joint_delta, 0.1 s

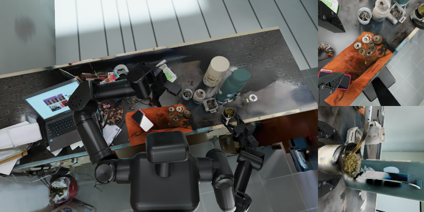R joints 34 -16 -39 -109 -23 2 55, 345 -418 30, 87 41 -26, 43 -91 0, 62. L joints 79 150 99 -113 23 49 -86, 371 -13 224, -16 -21 -97, -81 59 0, 90. Camera 8 15 1186, 32 0 -95, -1 -100 -1

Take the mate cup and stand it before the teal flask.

R515476520517481473477465 L500500500500500500500501
